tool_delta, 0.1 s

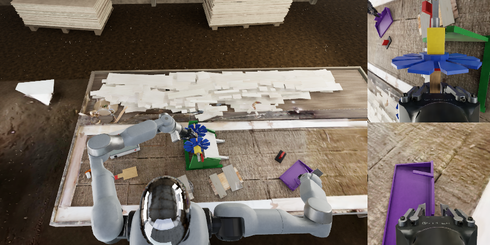R 816 1359 431, 40 87 29, 61 -2 -80, 32. L 97 1187 652, 63 77 12, -76 64 -15, 22. Camera 1412, 1 84 55, 100 -2 0

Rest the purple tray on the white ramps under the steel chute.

R503500511501501501468 L491502503500498502478
